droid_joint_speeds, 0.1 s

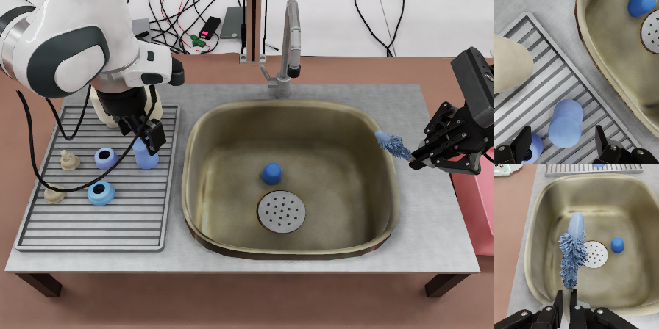R joints 10 -23 7 -143 44 121 -96, 390 -268 317, -1 57 -82, 100 1 -1, 12. L joints -13 6 -21 -117 3 122 3, 478 223 243, 1 0 -100, -63 -78 -1, 74. Camera -1 7 873, 56 1 -83, 2 -100 0

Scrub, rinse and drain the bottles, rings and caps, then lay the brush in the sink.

[0.00, 0.00, 0.00, 0.00, 0.00, 0.00, 0.00, 1.00, -0.28, -0.04, -0.30, -0.18, 0.48, 0.39, -1.14, 0.16]
